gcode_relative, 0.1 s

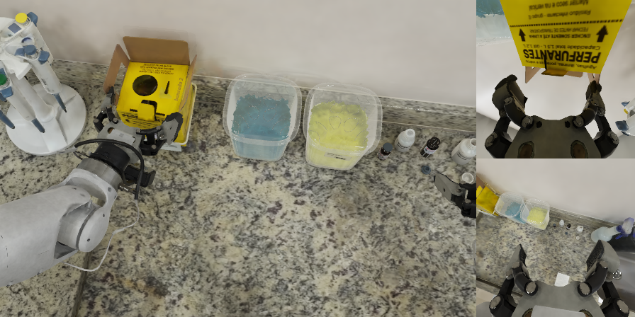R 561 -330 323, 78 24 -58, 29 -96 0, 120. L 667 188 193, 95 -29 -13, 30 96 -1, 120. Camera 248 -28 1059, 36 5 -93, 13 -99 0

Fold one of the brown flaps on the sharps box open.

T2 G91 G1 X-0.2 Y1.4 Z0.4 A0.0 B0.0 C0.0 S120.2
